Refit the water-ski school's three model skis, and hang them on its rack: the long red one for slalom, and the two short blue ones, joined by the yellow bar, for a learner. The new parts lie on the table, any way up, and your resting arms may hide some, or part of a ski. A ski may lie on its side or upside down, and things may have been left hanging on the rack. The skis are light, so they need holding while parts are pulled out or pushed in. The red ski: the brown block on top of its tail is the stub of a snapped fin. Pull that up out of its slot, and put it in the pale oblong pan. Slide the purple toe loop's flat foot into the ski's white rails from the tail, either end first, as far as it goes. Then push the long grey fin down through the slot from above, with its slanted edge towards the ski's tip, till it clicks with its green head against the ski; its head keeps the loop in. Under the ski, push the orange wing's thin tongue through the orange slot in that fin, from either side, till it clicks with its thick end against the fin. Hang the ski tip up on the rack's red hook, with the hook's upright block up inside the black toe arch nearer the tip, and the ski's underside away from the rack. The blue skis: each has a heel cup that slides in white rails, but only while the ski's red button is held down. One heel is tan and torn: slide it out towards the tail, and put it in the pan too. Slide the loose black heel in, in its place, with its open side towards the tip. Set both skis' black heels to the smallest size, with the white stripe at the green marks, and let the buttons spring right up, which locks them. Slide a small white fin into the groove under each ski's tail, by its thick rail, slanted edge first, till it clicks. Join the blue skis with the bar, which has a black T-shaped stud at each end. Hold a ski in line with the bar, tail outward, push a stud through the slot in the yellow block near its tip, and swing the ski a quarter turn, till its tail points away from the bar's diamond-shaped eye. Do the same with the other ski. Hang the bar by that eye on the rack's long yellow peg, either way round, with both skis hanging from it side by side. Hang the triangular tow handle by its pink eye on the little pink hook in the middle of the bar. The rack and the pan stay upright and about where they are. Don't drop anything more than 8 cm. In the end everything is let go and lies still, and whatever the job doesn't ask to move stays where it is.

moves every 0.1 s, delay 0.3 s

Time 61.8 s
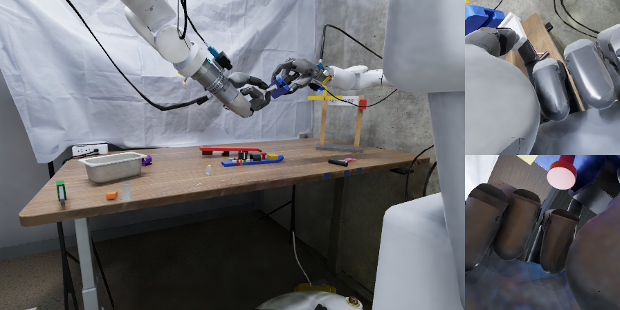C511 R537483469428569495569572494041e665472449 L522489425589472536533594491003e471449318

L498498502
L499499501
hold
hold
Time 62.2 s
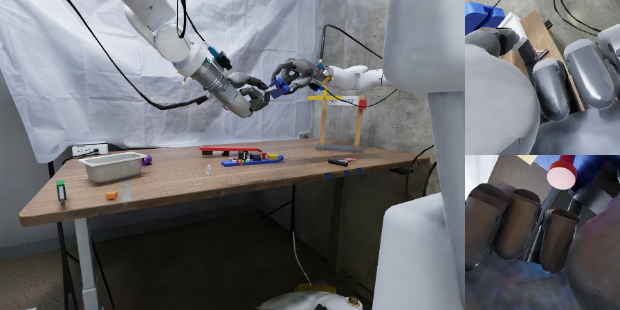C511 R537483469428569495569572494041e665472449 L522490425589473536532594491003e471448318

L505498500502505494499
L511498499504509487499
L513500499504510484499
L513501499504510484499
L513501500504511485499e498528524
L514500500504511485499e502537525
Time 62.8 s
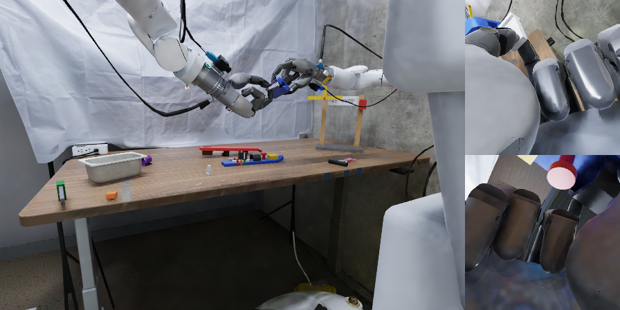C511 R537483469428569495569572494041e665472449 L524488425588462527541591492003e470449322

L514497504504509484499
L512497505503509486499
L507500508501505492499
L503500511500501497499
